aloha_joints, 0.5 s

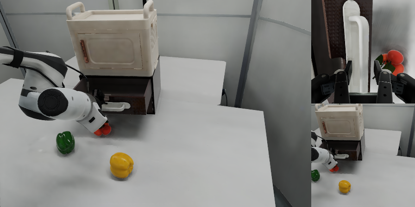R joints -7 7 4 -121 87 165 -11, 693 -51 161, 75 24 -62, -59 -19 -79, 41. Camera 144 -566 662, 74 38 -56, 43 -90 -5
[-0.123, 0.123, 0.066, -2.115, 1.515, 2.874, -0.195, 0.46]

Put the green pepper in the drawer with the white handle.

[-0.139, 0.042, 0.061, -2.185, 1.467, 2.841, -0.182, 0.45]
